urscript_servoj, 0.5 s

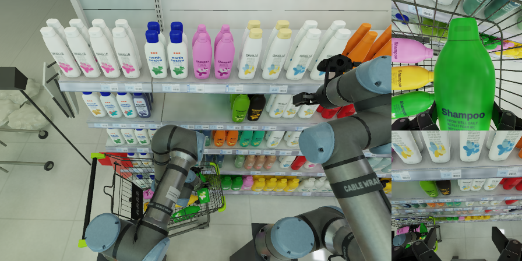R joints -72 -53 -112 -77 81 17, 376 -369 422, 49 -1 -87, -3 -100 0, 88. L joints -108 -180 -107 27 77 -31, 376 -23 -441, 10 -27 -96, 17 -94 29, 76. Camera -124 -7 1001, 55 2 -83, 3 -100 -1
servoj([-1.2590, -0.9284, -1.9589, -1.3357, 1.4118, 0.2909]) # right
rq_move(0) # right
servoj([-1.8907, -3.1338, -1.8663, 0.4744, 1.3429, -0.5371]) # left
rq_move(34) # left

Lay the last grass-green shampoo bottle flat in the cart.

servoj([-1.8970, -3.1660, -1.8130, 0.4182, 1.3273, -0.5467]) # left
rq_move(149) # left
